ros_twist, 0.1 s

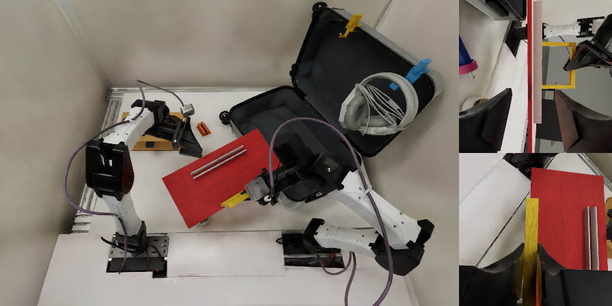R 81 -55 284, -25 82 -52, 79 48 38, 14. L 257 87 240, -22 -96 -18, -22 -14 97, 56. Camera -180 5 950, 52 -2 -86, -2 -100 2

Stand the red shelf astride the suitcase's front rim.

right_twist: {linear: {x: 0.000, y: 0.000, z: 0.000}, angular: {x: 0.00, y: 0.00, z: 0.00}}
right_gripper: {position: 0.000}
left_twist: {linear: {x: -0.010, y: -0.022, z: -0.014}, angular: {x: -0.02, y: -0.08, z: -0.01}}
left_gripper: {position: 0.057}
